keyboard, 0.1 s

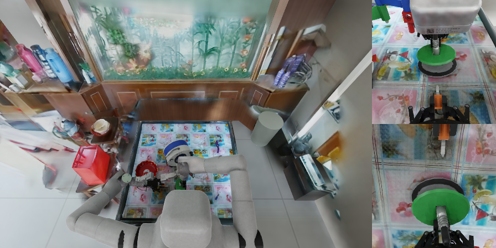R -5 1170 425, -1 100 0, -7 0 100, 10. L -155 1182 417, 87 50 5, 5 0 -100, 12. Camera 1237, 1 77 64, 100 -1 0

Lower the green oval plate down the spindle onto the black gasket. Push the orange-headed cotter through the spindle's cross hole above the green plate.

R> f2 x10 L> x12
